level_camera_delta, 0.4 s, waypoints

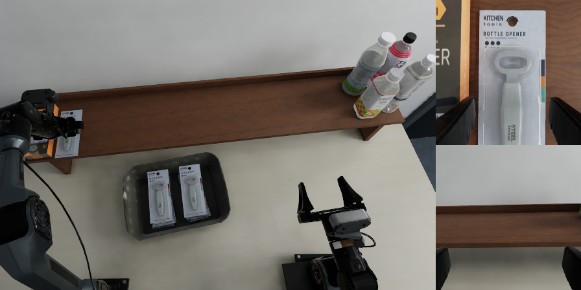R 275 660 226, -17 -1 99, 98 3 17, 100. L -443 725 413, -6 92 38, 99 1 13, 62. Camera 902, 2 89 45, 100 -2 0

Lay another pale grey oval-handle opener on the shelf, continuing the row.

R500500500 L657476433504499496504
